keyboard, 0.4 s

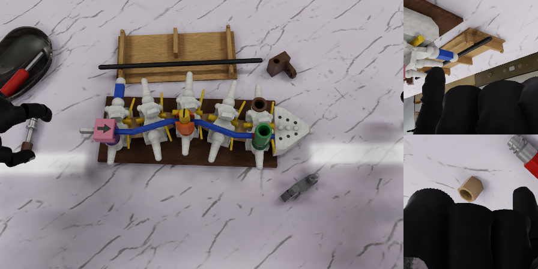R 384 654 265, 0 100 1, -30 1 -95, 28, tips -17 -123 208, -8 -156 201, -24 -125 103, -9 -127 94, 10 -120 89. L -288 577 222, 52 86 -5, 36 -17 92, 48, tips -18 128 202, -8 183 195, -15 136 94, 0 135 82, 16 127 79. Camera 700, -2 93 36, 100 2 0

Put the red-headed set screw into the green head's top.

R> d3 f22 w14 i2 e1 z4 L> z2
